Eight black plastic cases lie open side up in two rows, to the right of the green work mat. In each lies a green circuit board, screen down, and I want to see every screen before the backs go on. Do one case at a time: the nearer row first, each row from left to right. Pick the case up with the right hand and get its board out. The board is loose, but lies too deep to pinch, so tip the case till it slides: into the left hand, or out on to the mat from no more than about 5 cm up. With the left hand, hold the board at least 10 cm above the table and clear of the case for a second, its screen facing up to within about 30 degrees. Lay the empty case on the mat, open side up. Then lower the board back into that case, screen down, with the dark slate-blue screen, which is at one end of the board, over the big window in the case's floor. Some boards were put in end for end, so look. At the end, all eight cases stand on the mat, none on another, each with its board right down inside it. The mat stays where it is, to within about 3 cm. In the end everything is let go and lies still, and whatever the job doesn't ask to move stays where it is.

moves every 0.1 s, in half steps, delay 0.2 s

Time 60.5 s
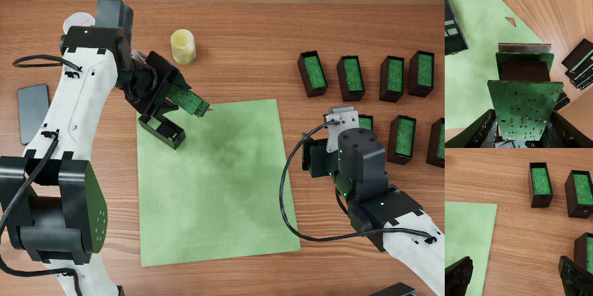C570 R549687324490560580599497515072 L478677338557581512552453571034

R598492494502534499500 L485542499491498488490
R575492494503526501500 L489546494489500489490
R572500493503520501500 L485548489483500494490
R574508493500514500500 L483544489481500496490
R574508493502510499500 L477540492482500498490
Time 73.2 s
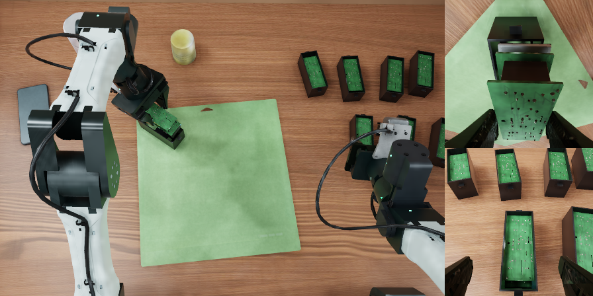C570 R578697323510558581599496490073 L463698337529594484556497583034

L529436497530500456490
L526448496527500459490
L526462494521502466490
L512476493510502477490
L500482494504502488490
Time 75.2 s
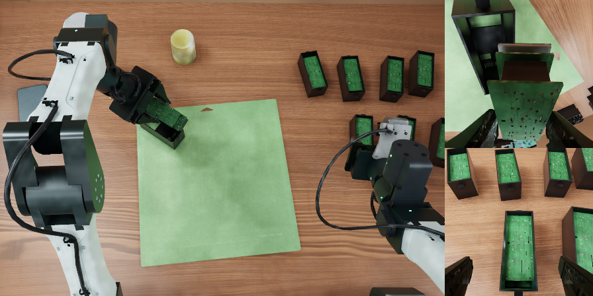C570 R578697323510558581599496490073 L466694337552585498551471581034

L497502497497500499490
L493506494496500500490
L492512495494500502490
L492514495
L494512496497500503490
L493512494495500504490
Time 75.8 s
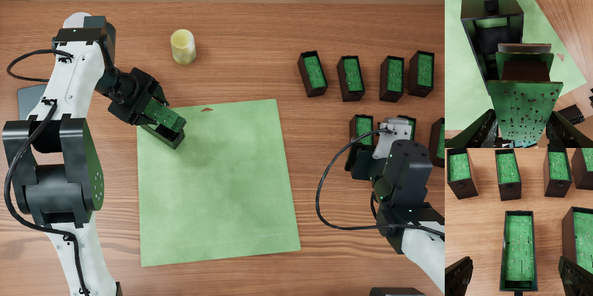C570 R578697323510558581599496490073 L465695337552585496551473582034

L493516492493500503490
L493516492493500503490
L492514497
L495512498
L497508497
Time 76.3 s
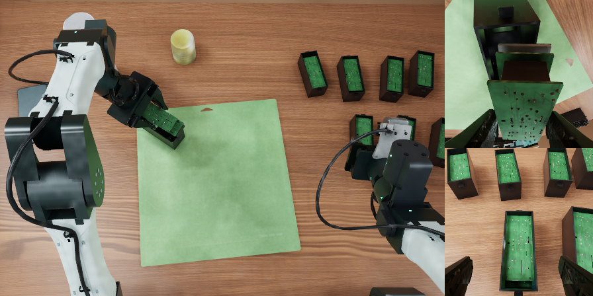C570 R578697323510558581599496490073 L464697336551585492551477582034

L497506497
L499506496
L499506496
L499506496
L499506496
L499506496
L500506494
L500506496
L500504496
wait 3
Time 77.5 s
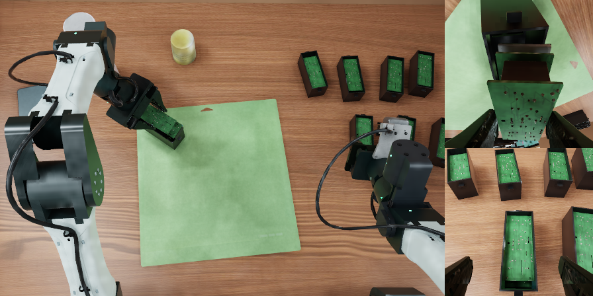C570 R578697323510558581599496490073 L463698335551586491552478583034

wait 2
L497500503
L493500505
L488500509501498502490
L485500512
L487500516
L488496518
L493494516
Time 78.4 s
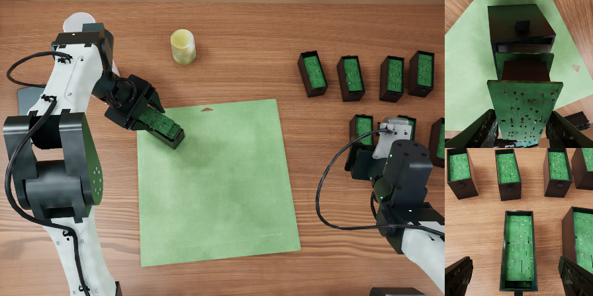C570 R578697323510558581599496490073 L462699335550586491551479583034

L496492512
L498492511
L498492511
L497492510
L497494508
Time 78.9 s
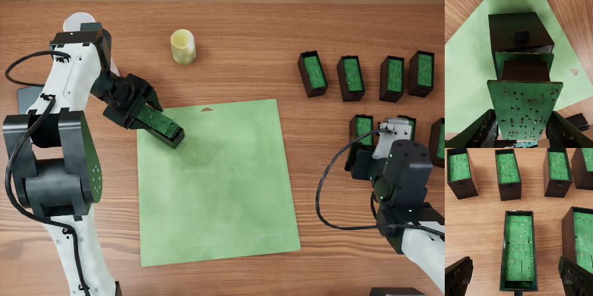C570 R578697323510558581599496490073 L461700336550586492551478583034

L498496505
hold
hold
hold
hold
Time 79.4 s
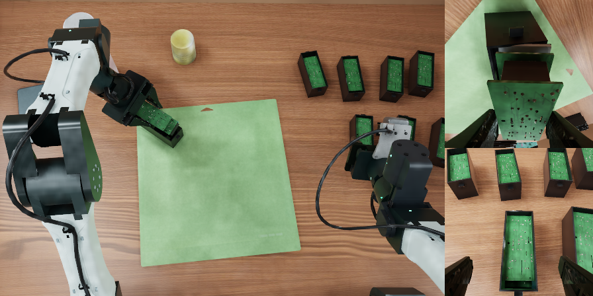C570 R578697323510558581599496490073 L461699337550586493551477583034

L497500497
L492500495502502499490
L488498492
L487498490
L491498488499504498490
L495498487
L500504489497504503490
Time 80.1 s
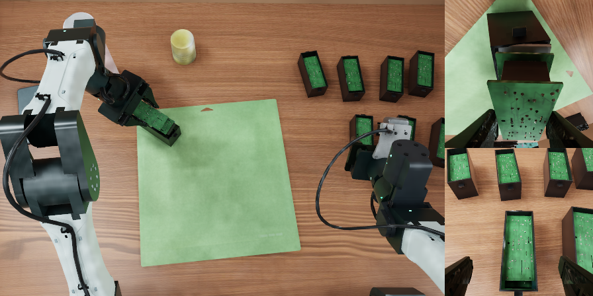C570 R578697323510558581599496490073 L459699337550586493552476582034

L504512494495502508490
L507516495492502514490
L507514497494502511490
L510514498492500514490
L516514498491502514490
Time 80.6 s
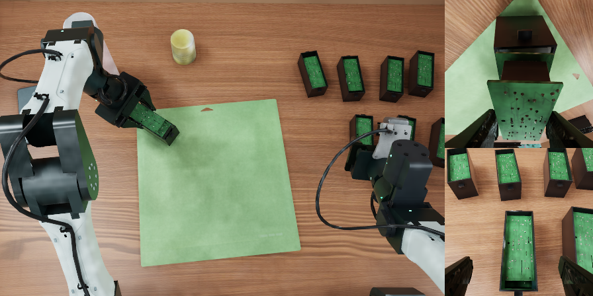C570 R578697323510558581599496490073 L457700336548588491553479582034

L519516499489502515490
L520518501488500518490
L520520501488500520490
L519518499488498520490
L516514498491498514490
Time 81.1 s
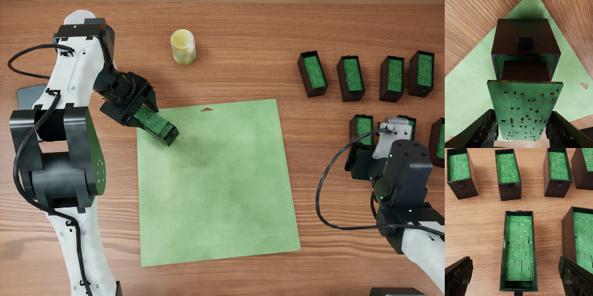C570 R578697323510558581599496490073 L458702337541590487556487582034

L514512499491498516490
L514514499492498518490
L516512498494500517490
L514508497494500513490
L511504496497498508490
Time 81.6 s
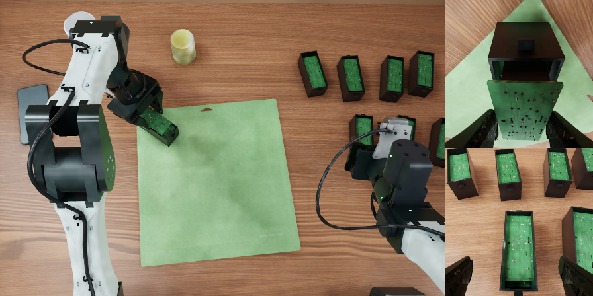C570 R578697323510558581599496490073 L460705337532593482556497583034

L509502496
L511502496
L511502496
L509502496
L507502497
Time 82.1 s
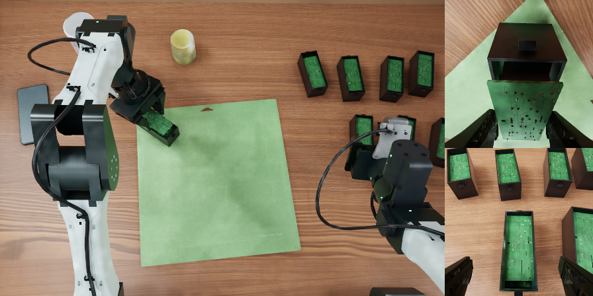C570 R578697323510558581599496490073 L460705337528594480556501583034

L504500499
hold
hold
hold
hold
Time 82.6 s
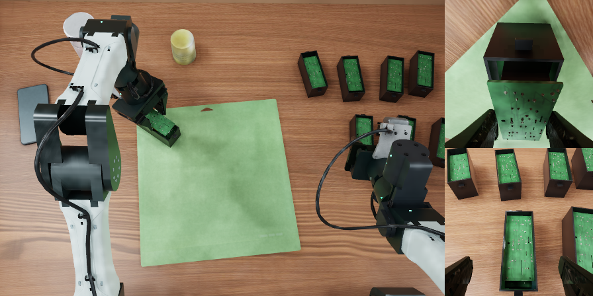C570 R578697323510558581599496490073 L461706337527594480556502583034

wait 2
R500516500 L501500497499502498515
R503530501 L501500497500500500515
R500558496 L502500499500500500510
R500586483489500500500
R499596477486500501500 L501488502
R499590475486500501500 L499478503
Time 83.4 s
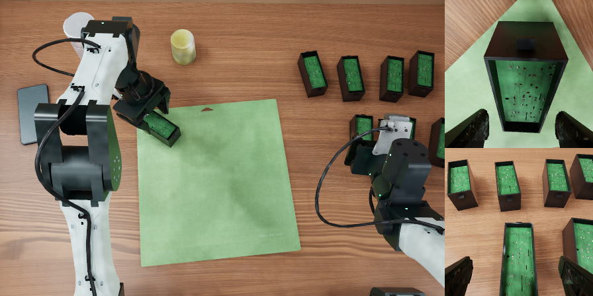C570 R578697327511553584599497489073 L461706337527594479556502583048

R499574475487500501500 L499464503
R499562475489498500500 L499454509
R499552477489498500500 L499452513506500500500
R499544477489498500500 L499458513508500499500
R497536475489498500500 L499462513508500499500
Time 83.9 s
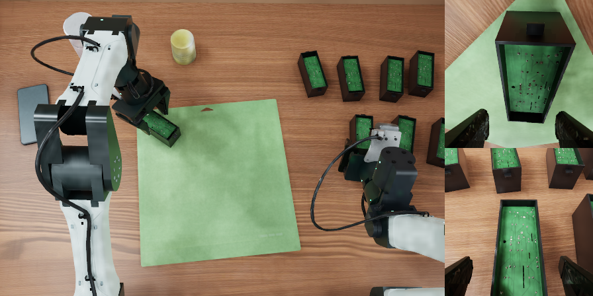C570 R578708326511555583599497489073 L461703335527593477556504583048

R498532477491498499500 L498462511506500500500
R498532477491498499500 L499458513508500499500
R498534477491498499500 L498460511508500499500
R497532475491498499500 L497462510508500499500
R498530477489498500500 L498464511508500499500
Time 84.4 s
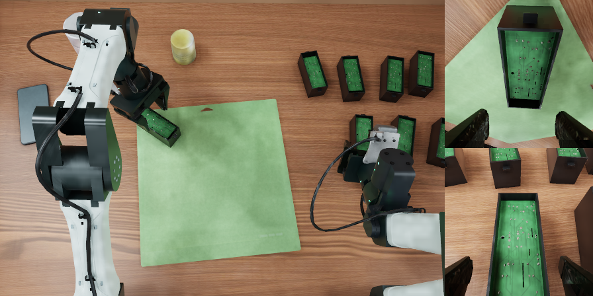C570 R579710326511555583599497489073 L462699336527593477556504583048

R498528477489498500500 L498468511508500499500
R498526477491498499500 L498472511508500499500
R498526477491498499500 L497476510508500499500
R497524482492498501500 L497476510508500499500
R498512490 L498478507506500500500
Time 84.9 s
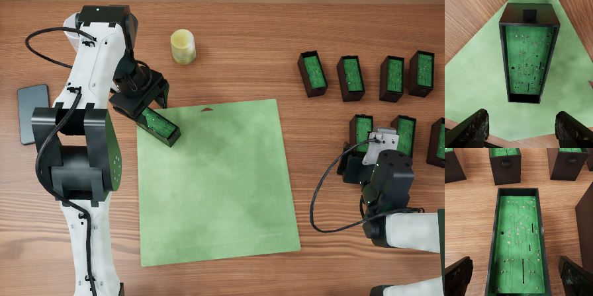C570 R578712325511556582599497489073 L462698336527593477556504583048

R499506496 L500480506
L501486504
L501494502
hold
hold
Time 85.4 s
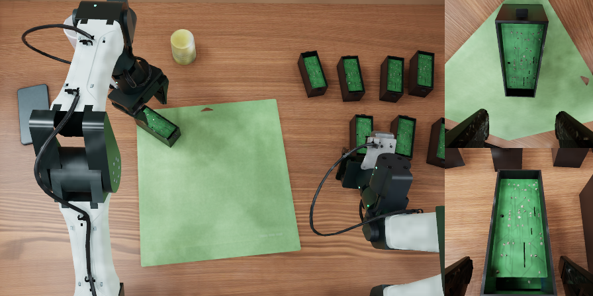C570 R578714324510559580599497490073 L462695337527594480556502583048

hold
R500498500500500500460 L500490500503502501460
R500498500500500500460 L502480499504502500460
R500498500500500500478 L507460497514506508482
R500498500502500499490 L513444495522510513500
